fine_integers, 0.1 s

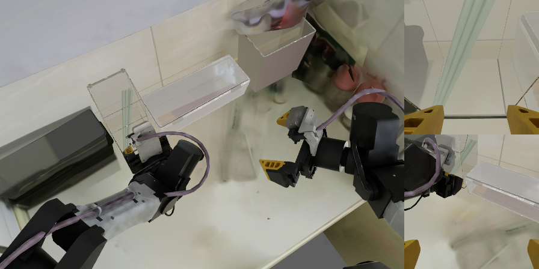R 296 -188 198, 53 74 -41, 81 -58 -1, 93. L 406 89 48, 83 34 -44, 37 -93 -2, 52. Camera 56 -1 806, 42 -7 -91, -17 -99 0
29647,-18770,19789,-20345,-10422,-13088,9330,40612,8892,4820,-24568,-4495,-15271,5183

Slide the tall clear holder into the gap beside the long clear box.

29648,-18765,19795,-20357,-10423,-13081,9378,41208,8422,4341,-24740,-4466,-15213,5150
